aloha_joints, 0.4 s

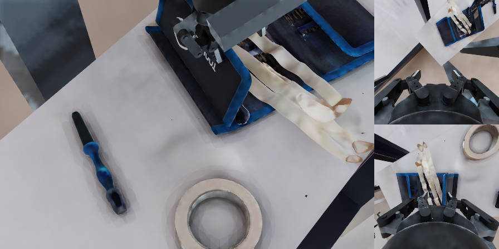R joints -196 -85 141 -146 -76 3, 402 -166 122, 8 23 -97, -32 -91 -24, 55. L joints -204 -118 115 -88 -89 17, 327 253 408, 1 0 -100, -66 -75 -1, 85. Camera 588 -472 579, -30 34 -89, 75 66 0
[-3.562, -2.052, 2.014, -1.543, -1.561, 0.304, 1.00, -3.424, -1.479, 2.452, -2.556, -1.326, 0.057, 0.64]

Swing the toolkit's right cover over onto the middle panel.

[-3.562, -2.052, 2.014, -1.543, -1.561, 0.304, 1.00, -3.269, -1.276, 2.413, -2.759, -1.332, 0.216, 0.64]
